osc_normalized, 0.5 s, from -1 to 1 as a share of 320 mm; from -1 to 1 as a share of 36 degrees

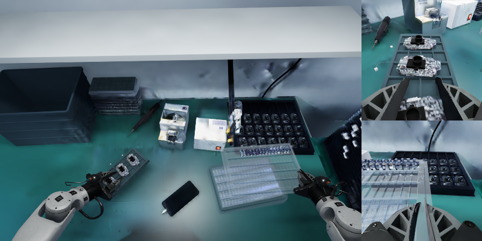R 397 -465 156, 88 6 -48, 7 -100 0, 10. L 412 300 96, 66 -54 -53, -64 -77 0, 43. Camera 67 6 995, 58 1 -82, 0 -100 -2

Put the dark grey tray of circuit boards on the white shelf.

[-0.001, -0.043, 0.077, 0.006, 0.000, -0.067, 1.00, 0.032, -0.014, 0.083, -0.001, 0.007, 0.067, 1.00]
